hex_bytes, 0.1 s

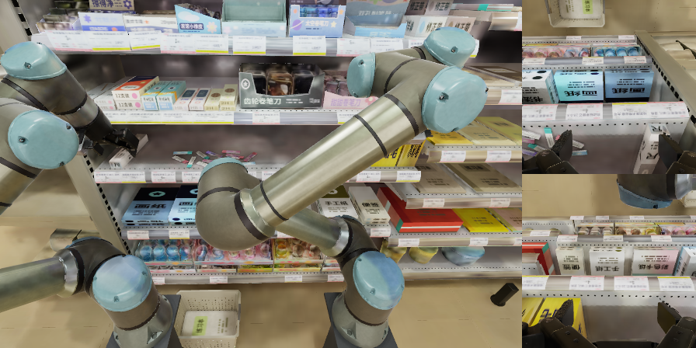R 332 330 612, 3 89 46, -100 4 0, 88. L -398 355 606, -3 87 50, -100 -3 -1, 88. Camera 1316, 1 57 82, 100 -1 0

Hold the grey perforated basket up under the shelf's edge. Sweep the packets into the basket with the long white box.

8188408087F981C8120297EA82A8348037D9800000
